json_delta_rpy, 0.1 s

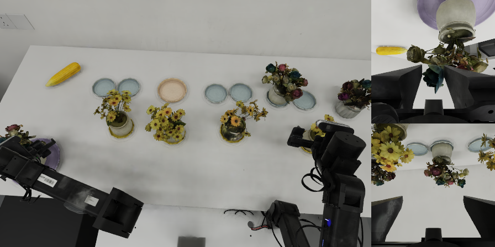R 230 -354 266, 83 -18 -53, 21 98 0, 87. L 153 551 185, 57 56 -61, -72 70 -3, 31. Camera -87 22 889, 46 2 -89, 5 -100 0

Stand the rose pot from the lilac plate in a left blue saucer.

{"right": {"grip": 1.00}, "left": {"position": {"x": 0.1, "y": 0.5, "z": 3.8}, "rotation": {"roll": 0.2, "pitch": -0.2, "yaw": -0.1}, "grip": 0.00}}
